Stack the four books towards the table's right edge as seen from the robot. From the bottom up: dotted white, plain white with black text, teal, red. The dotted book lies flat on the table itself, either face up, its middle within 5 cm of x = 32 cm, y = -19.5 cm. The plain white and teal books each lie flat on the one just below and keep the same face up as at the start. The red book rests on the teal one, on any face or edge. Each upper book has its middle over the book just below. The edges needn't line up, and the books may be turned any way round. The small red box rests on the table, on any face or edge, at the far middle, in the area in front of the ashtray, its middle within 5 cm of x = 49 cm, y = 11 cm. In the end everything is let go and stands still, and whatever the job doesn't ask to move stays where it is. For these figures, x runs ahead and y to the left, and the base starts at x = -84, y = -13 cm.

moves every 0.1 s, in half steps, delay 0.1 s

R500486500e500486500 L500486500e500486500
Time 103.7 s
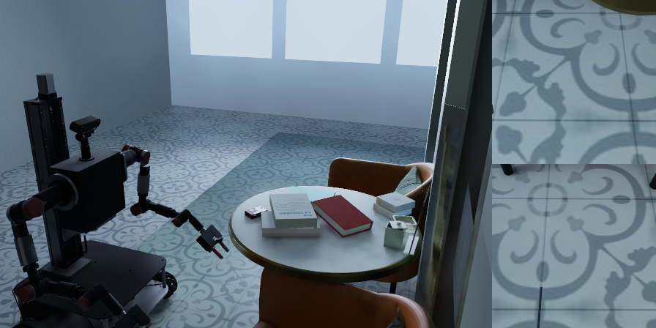C520 R415813602567569473463499407070e298772645 L476823791569567473463500407070e361774843 E500519

R500476504e501472502 L497474497e498472501
R500468504e501464502 L496468495e498464501
R501466502e501464502 L497466497e500464500
R501466502e501464502 L497466499e498464501
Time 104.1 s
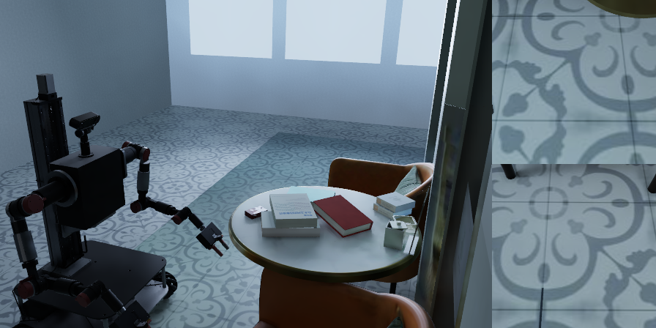C520 R415808602567569473463499407070e298768645 L476819791569568473463501407070e361770843 E500519

R499466503e501466502 L497466499e500466500
R499466503e501466502 L497466497e499466498
R501468502e501464502 L497466497e499464498
R501466502e501464502 L497466499e500464500
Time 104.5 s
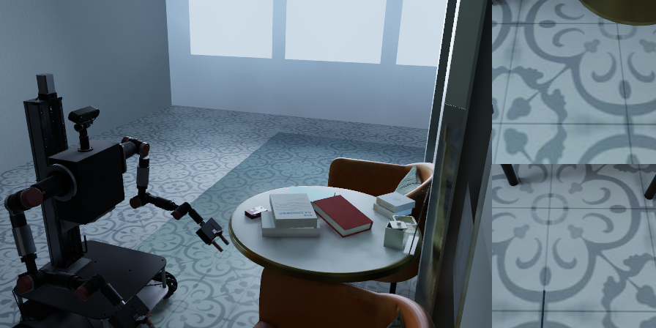C520 R415801602567569473463499407070e298761645 L476812791569568473463501407070e361763843 E500519

R499464503e501464502 L499466498e500464500
R500466504e501464502 L499466496e500464500
R501468504e501464502 L497466497e498464501
R501466502e501464502 L497466499e498464501
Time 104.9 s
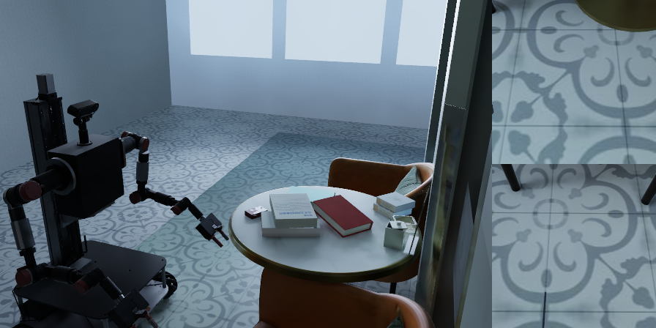C520 R415794602567569473463499407070e298754645 L476805791569568473463501407070e361756843 E500519

R499466503e500464500 L497466499e498464501
R499466503e500464500 L497466497e498464501
R501466502e501464502 L497466497e500464500
R501466502e501464502 L497466499e500464500
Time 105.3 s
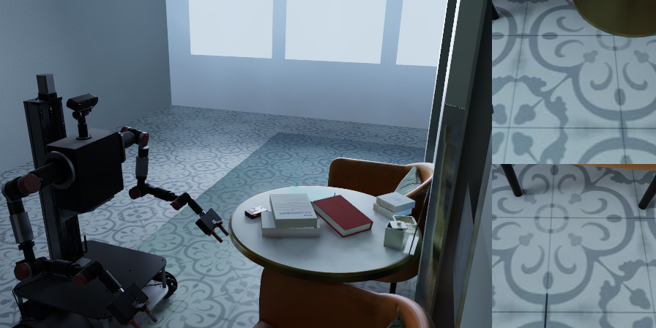C520 R415787602567569473463499407070e298747645 L476798791569568473463501407070e361749843 E500519

R499468503e501466502 L497466499e500466500
R499468503e501466502 L499466496e499466498
R501466502e501464502 L499466496e499464498
R501466502e501464502 L497466499e498464501
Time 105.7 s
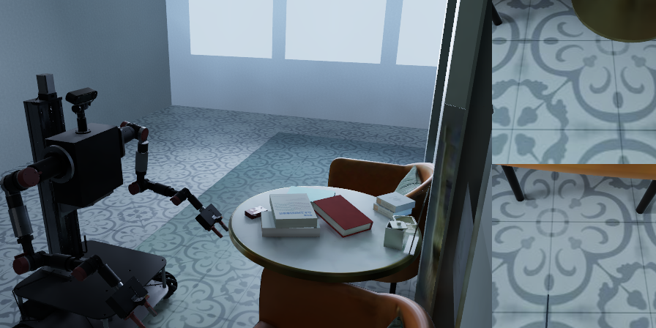C520 R415780602567569473463499407070e298740645 L476791791569568473463501407070e361742843 E500519

R499466503e501464502 L497466499e498464501
R499466503e501464502 L497466499e498464501
R501466502e500464500 L497466497e500464500
R501466502e500464500 L497466497e500464500
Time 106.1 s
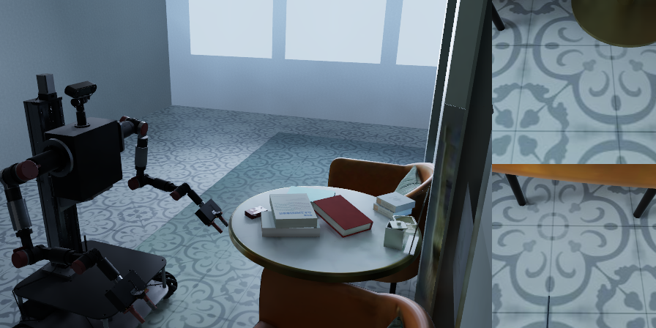C520 R415773602567569473463499407070e298733645 L476784791569568473463501407070e361735843 E500519

R499466503e501464502 L497466499e500464500
R499466503e501466502 L499466498e500464500
R501468502e501466502 L499466496e500464500
R501468502e501464502 L497466497e498464501
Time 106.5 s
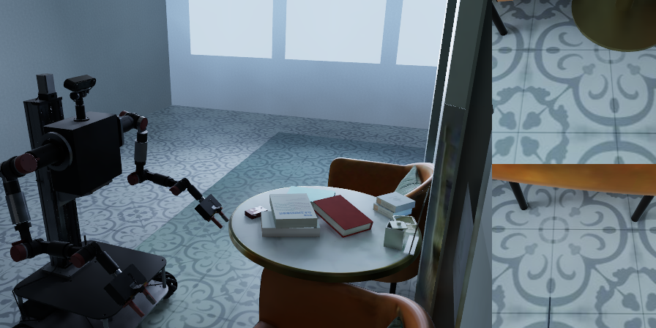C520 R415765602567569473463499407070e298725645 L476776791569568473463501407070e361727843 E500519

R500466504e501464502 L497466499e498464501
R499466503e501464502 L497466499e498464501
R501466502e501464502 L497466497e498464501
R501466502e501464502 L497466497e497466499
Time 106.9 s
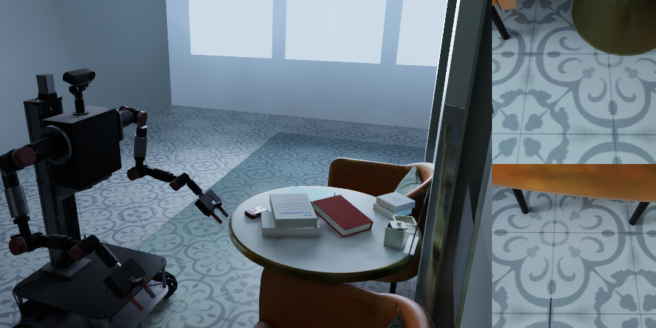C520 R415759602567569473463499407070e298719645 L476770791569568473463501407070e361721843 E500519

R499466503e500466500 L497466499e499466498
R499466503e500464500 L497466499e500464500
R501468502e501464502 L497466497e500464500
R501466502e501464502 L497466497e500464500
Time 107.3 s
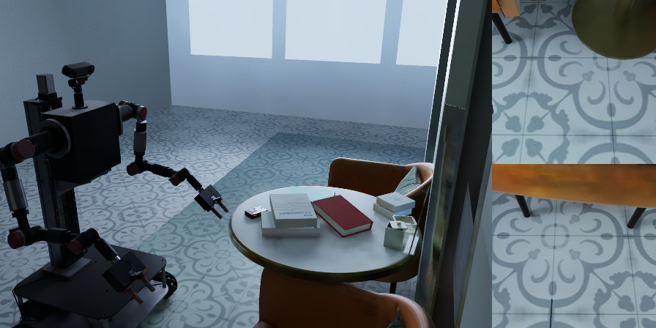C520 R415752602567569473463499407070e298712645 L476763791569568473463501407070e361714843 E500519

R500466504e501464502 L499466498e500464500
R499466503e501464502 L497466499e500464500
R501466502e501464502 L497466499e500464500
R501478502e501478502 L497478497e500478500
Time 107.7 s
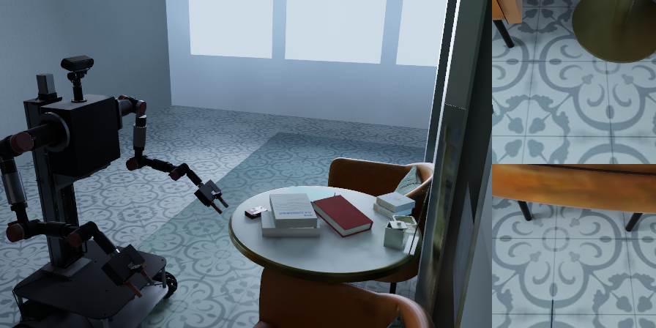C520 R415744602567569473463499407070e298705645 L476755791569568473463501407070e361707843 E500519

R500492504e501492502 L497492497e500492500
Re501498502 Le500498500
Re501498502 Le499498498
Re501498502 Le499498498
Re501498502 Le500498500
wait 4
E500663
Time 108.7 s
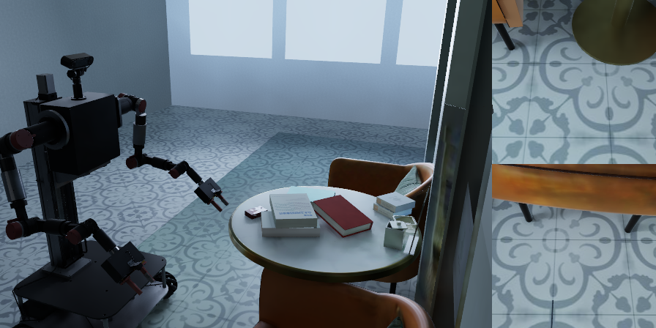C520 R415743602567569473463499407070e298703645 L476753791569567473463500407070e361705843 E500523

E500663
E500618
E500548
E500509
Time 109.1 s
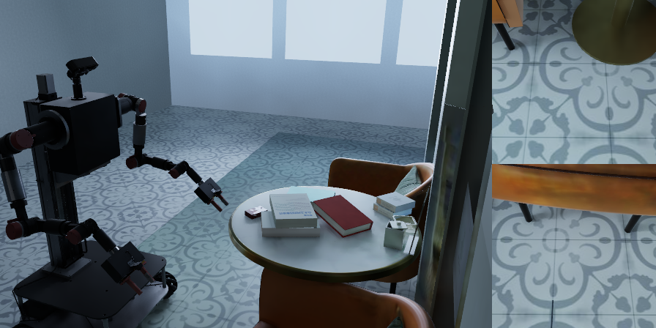C520 R415743602567569473463499407070e298703645 L476753791569567473463500407070e361705843 E500550

hold
hold
R500494511503498501500 L496492500495502504500
R500486522503494501500 L489484500490504508500
R498472544505490502500 L477468501483510516500
